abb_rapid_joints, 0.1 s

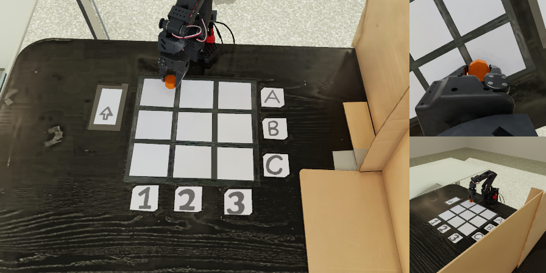R joints 20 -38 55 63 -89, 132 -53 54, 18 -5 -98, -37 -93 -2, 29. Camera 744 71 795, -53 -3 -85, -10 99 3
MoveAbsJ [19.7,-38.4,54.5,62.8,-89.3], vmax, fine, tool0;
g_MoveTo 29.3;

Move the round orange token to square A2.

MoveAbsJ [10.8,-44.0,58.4,64.8,-89.3], vmax, fine, tool0;
g_MoveTo 17.2;
